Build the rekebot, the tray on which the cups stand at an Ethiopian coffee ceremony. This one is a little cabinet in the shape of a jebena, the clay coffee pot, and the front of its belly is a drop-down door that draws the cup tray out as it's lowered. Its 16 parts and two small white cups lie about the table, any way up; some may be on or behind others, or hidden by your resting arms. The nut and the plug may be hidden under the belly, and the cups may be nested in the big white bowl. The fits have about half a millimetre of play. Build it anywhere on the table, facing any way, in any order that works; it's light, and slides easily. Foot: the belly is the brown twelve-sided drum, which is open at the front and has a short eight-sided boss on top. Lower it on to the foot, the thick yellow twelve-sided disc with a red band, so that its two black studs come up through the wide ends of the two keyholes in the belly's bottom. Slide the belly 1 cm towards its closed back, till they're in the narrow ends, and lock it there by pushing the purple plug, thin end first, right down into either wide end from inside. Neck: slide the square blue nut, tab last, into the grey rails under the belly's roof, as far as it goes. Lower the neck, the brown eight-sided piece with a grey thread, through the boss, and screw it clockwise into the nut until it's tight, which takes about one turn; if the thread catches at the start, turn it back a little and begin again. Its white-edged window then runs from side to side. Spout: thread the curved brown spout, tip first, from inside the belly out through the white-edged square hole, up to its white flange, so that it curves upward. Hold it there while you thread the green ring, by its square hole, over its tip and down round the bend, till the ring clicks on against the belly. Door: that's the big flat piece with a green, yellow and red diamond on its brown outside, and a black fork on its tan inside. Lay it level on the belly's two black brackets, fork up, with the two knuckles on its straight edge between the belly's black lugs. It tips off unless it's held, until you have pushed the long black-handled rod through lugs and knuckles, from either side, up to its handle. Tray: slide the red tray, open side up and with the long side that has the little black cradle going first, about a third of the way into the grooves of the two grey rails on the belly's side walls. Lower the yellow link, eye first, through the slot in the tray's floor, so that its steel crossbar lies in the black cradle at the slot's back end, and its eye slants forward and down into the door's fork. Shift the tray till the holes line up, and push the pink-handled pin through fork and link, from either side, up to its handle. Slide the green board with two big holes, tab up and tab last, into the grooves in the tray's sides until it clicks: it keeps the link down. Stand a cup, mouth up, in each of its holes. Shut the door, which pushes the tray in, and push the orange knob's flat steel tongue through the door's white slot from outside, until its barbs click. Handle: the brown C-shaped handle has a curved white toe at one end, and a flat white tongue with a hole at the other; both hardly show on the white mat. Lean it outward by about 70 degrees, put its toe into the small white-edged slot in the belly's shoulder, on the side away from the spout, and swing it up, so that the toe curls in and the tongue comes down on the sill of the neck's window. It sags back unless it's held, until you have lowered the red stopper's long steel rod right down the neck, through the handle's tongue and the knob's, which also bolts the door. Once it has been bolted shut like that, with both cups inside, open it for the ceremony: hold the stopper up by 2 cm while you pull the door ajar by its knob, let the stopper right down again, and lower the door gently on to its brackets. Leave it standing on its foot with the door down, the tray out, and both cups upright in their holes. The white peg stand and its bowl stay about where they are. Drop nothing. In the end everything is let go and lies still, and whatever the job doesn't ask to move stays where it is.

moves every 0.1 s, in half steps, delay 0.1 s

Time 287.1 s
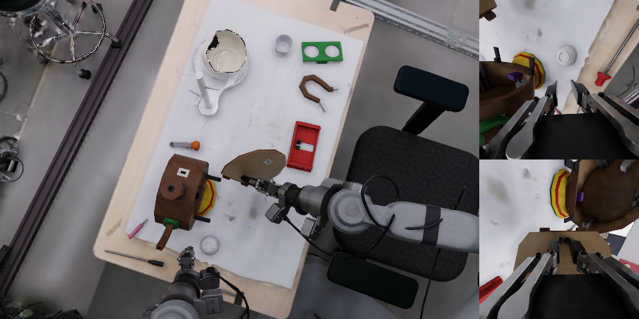C582 R504737270428563530440422518020e644664232 L468743221493594532501532405025e425662119

R491500494486512504490 L477514486490506515500
R494498494490508503490 L481512488493504511500
R496500493490506503490 L482512490492504510500
R496502493488508503490 L477514486489506513500
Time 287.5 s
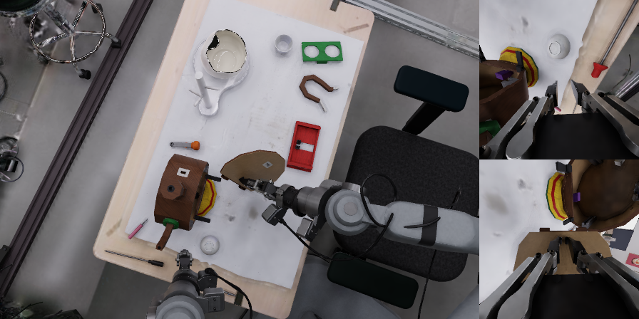C582 R502737269429564529443423530020e643667231 L464746218486595527495527404025e425659123

R494502494488510503490 L476514487490506515500
R494500494488510503490 L476514487489506513500
R496500493488508503490 L478512487491504512500
R494498494490508503490 L477512488493504511500
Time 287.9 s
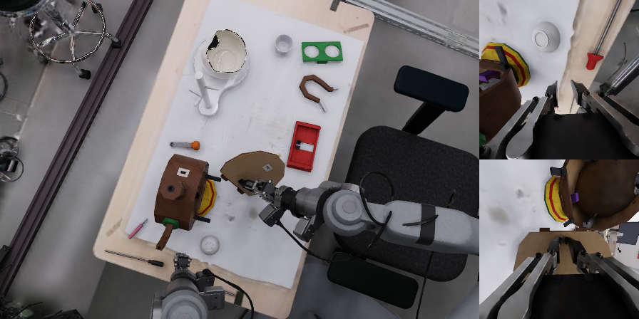C582 R502738267429565528447425541020e642669231 L459749216478595521489519403025e425656126

R494500494490510503490 L476516487491504512500
R493500492488510503490 L474516488489504513500
R493500492486510504490 L477514488491506512500e506474525
R494500494489508505490 L477514488491506512500e505472523
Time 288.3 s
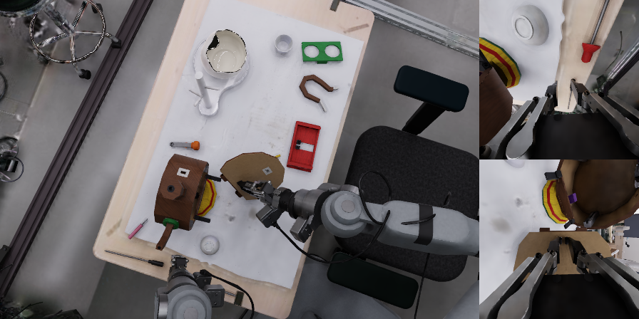C582 R501738266430566527452428551020e642671231 L455751214470594517484513402025e426654130

R496502493486510504490 L472514489492504514500
R493502492483514503490 L474514488491504512500
R491502494483514503490 L473516486491504512500
R493500492486508504490 L479510492493504511500
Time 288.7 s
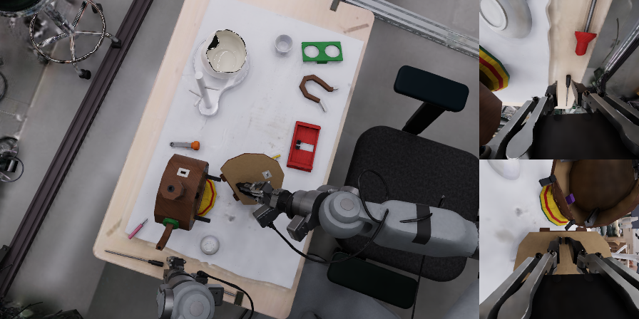C582 R500739265431567526459434562020e641675229 L450754211463592513480506402025e427650134

R492500491483514506490 L483510492494504509500
R491504489474522507490 L481510493494504509500
R488502484470522509490 L486508492496502505500e504482514
R486500485470522509490 L495502496e503482510
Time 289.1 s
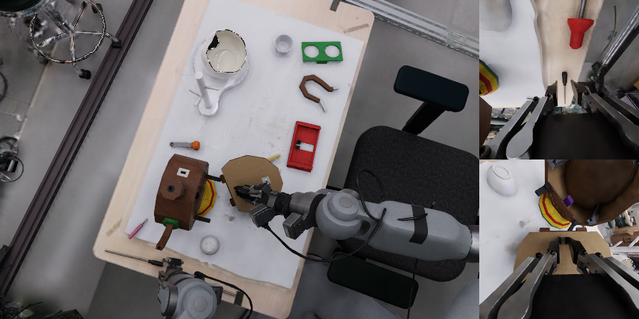C582 R498740262431569523470444577020e639681227 L447756210458590510477500403025e428649136

R487504487469524507490 L496496500
R487502487469524507490
R487502487470524509490
R487502487472524508490
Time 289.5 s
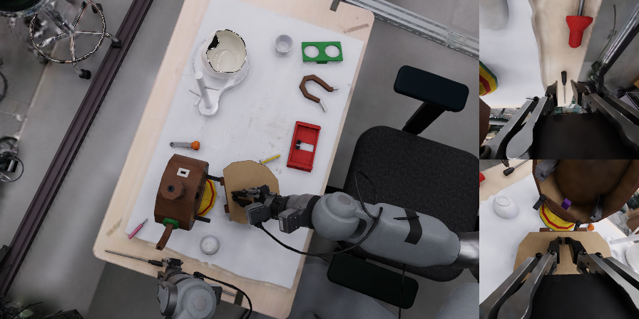C582 R496741259431570519487462592020e637690222 L446756210457590510477500403025e428647137

R487504487472522508490
R487500489474520507490
R498506497485512502490e511442552
R500510493488510500490e503476520
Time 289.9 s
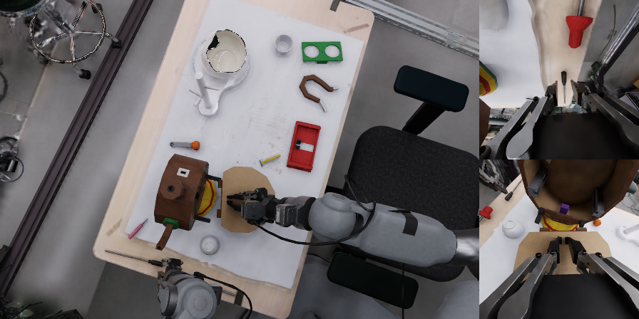C582 R493740256430570516504481598020e636690224 L446756210457590510477500403026e429647137

R495508489480514503490
R496504493488508503490
R496502498490508503490 Le501490506
R495502496486512504490e500488512 Le501490506
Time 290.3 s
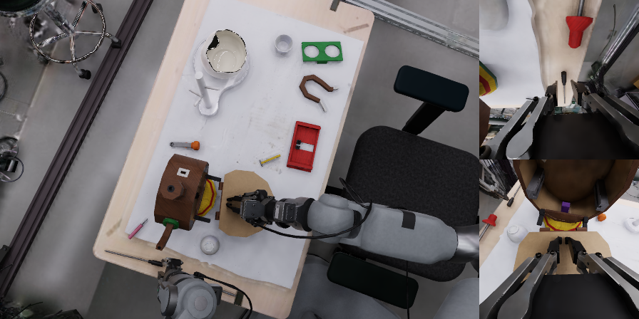C582 R493742254430570514511491599020e636687227 L446756210457590510477500403026e429647138

R493502497491508501490e498476524
R494502501
R491500501
R490500503498502501490e494474529
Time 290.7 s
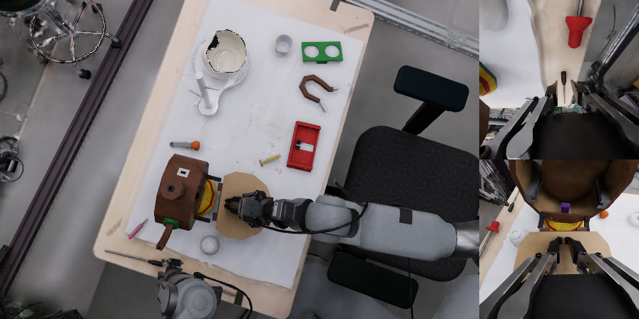C582 R492742254430570513516497599020e635685230 L446756210457590510477500403026e429646138

R490500503e494464536
R493502504
R491502501498500501490
R490500503e492474529
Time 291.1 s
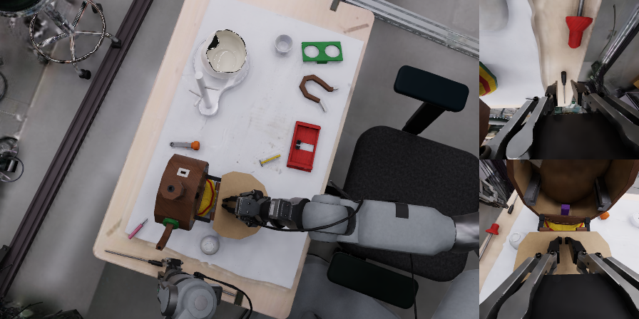C582 R490742254430570513517498599020e634681234 L446756210457590510477500403026e429646138

R490500503e490466534
R491500505500502500490
R494500501
Re497484514
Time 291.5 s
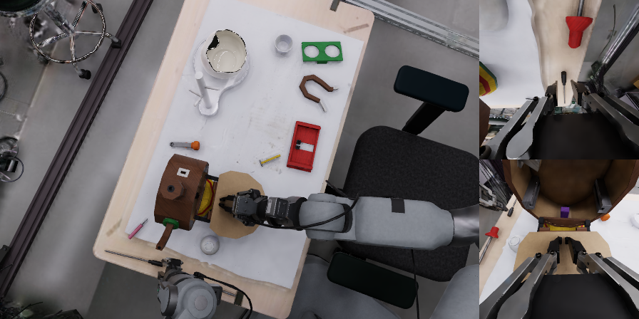C582 R488742254429570513518499598020e633678238 L446756210457590510477500403026e429646138

Re498480515
hold
hold
hold
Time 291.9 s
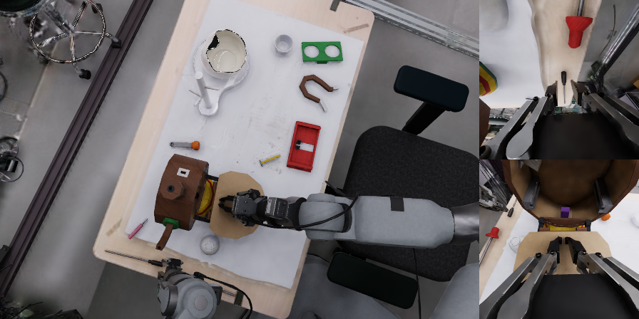C582 R488742254430570513518499598020e632676240 L446756210457590510477500403026e429646138

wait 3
L493514500
L488524500
L491522496
L493518497
L493518500
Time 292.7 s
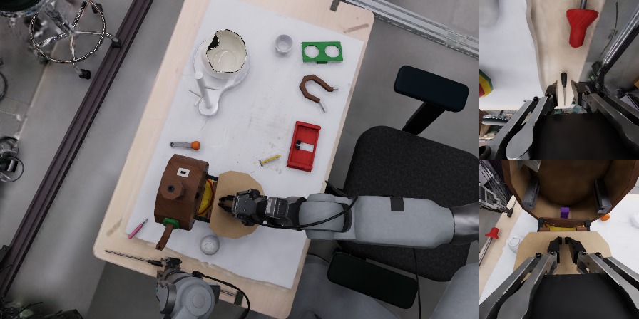C582 R488742254429570513518499598020e632676240 L445759210457590510477500403026e429648138

L492518498
L495512499
L495512499
L495514499
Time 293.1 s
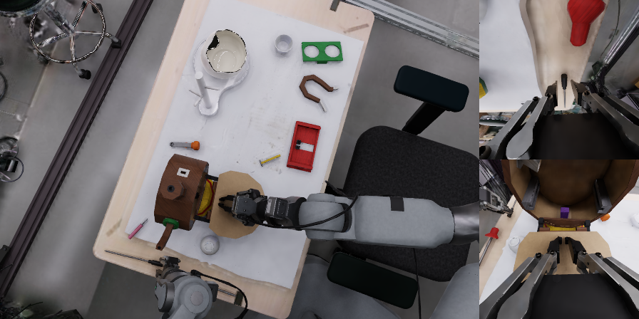C582 R488742254429570513518499598020e632676240 L443762210457590510477500403026e429649138

L495516499
L495514499e500522496
L497508499498498501474e500520496
L502504499499498498474
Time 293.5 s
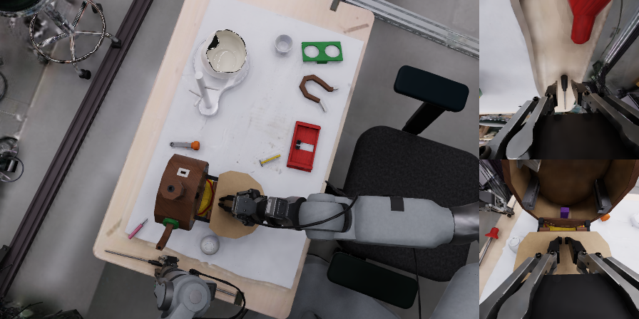C582 R488742254429570513518499598020e632676240 L442764210457590510477500403020e429651138

L502500503502500499485
L500500500500500500488
L502502499500500500488
L502502499500500500488
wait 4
L502474499500502500490
L502448499500506500490
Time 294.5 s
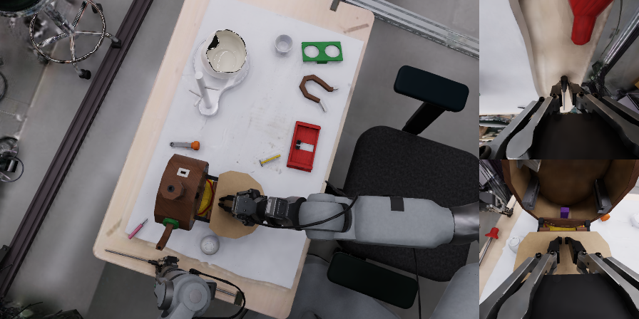C582 R488742254429570513518499598020e632676240 L442764210457590510477499403012e429652137

L505452501499520503490
L511474498499532505490
L516490488497538507490
L514490484495538508490
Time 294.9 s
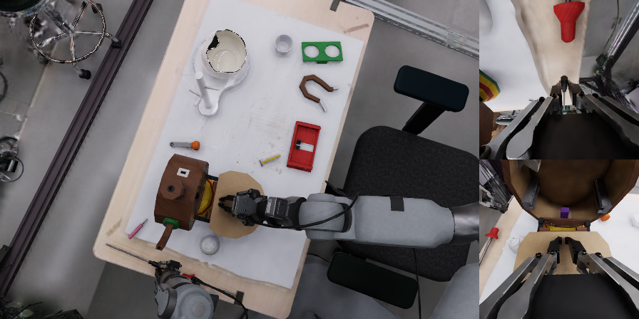C582 R488742254429570513518499598020e632676240 L444757210457589516462498408012e427646135

L513488487497536507490
L514488489497536507490
L513490487497536507490
L513490487497536507490
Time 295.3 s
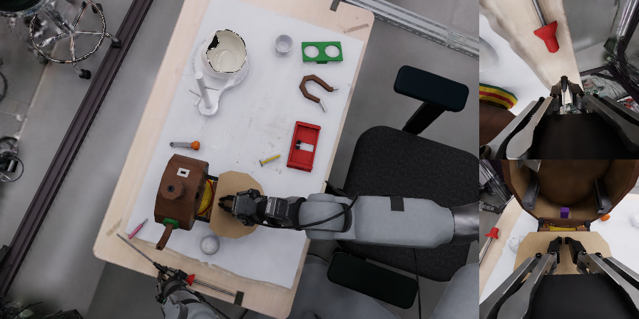C582 R488742254429570513518499598020e632676240 L447755208458587526438494421012e426641132

L512490486495536508490
L513490487495536508490
L513490487497536507490e492482472
L512488486497536507490e492482467
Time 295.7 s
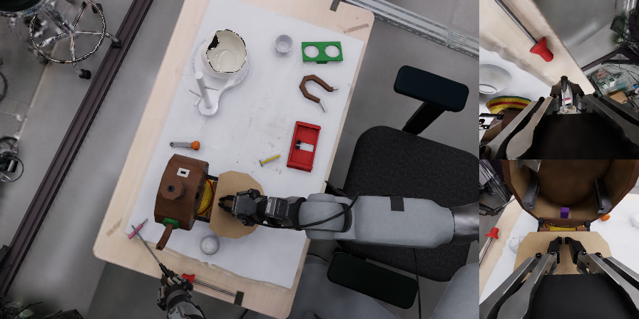C582 R488742254429570513518499598020e632676240 L450753206462585535420489441012e426635129

L516490483496536505490
L513490487497536507490
L510490485497536507490
L511490484495536508490
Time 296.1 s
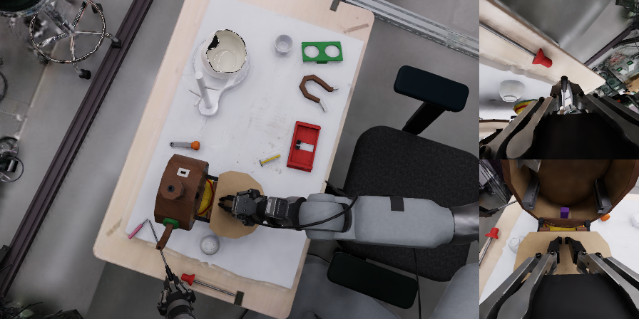C582 R488742254429570513518499598020e632676240 L454751204469585544408485465012e425630124

L510490485495534508490
L512490488497534507490
L508490486497530507490
L506492487497526507490e500482477
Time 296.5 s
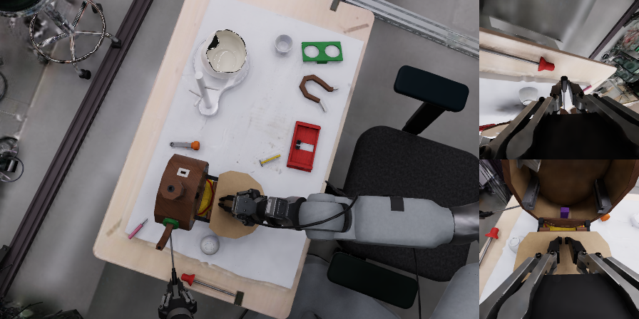C582 R488742254429570513518499598020e632676240 L457749202477584549403479490012e425624121

L505494490499524505490e499486479
L507494489498522504490
L505494490496522505490
L505492492498522504490
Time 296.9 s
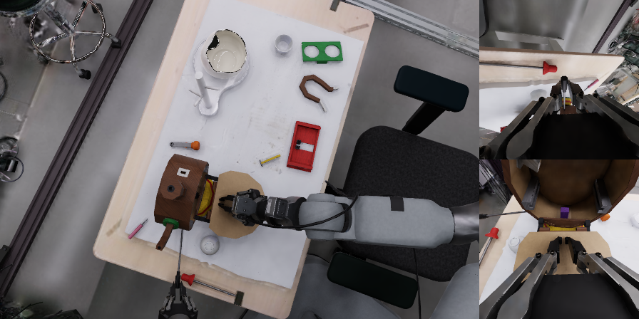C582 R488742254429570513518499598020e632676240 L459748200484584551403476508012e425621118

L504494491498520504490
L501494490499520505490
L500496493498512504490
L496500493
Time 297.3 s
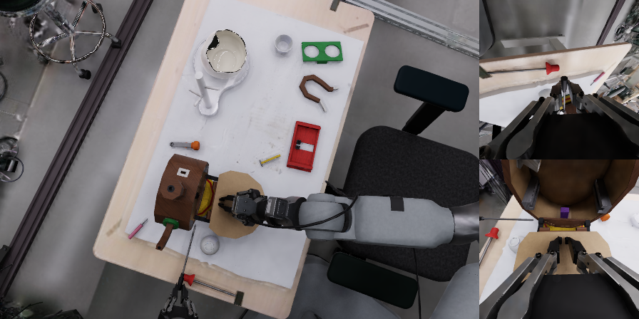C582 R488742254429570513518499598020e632676240 L461746199489584553406474523012e426617116

hold
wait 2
R496502500
R494502501499498498490
R493502504
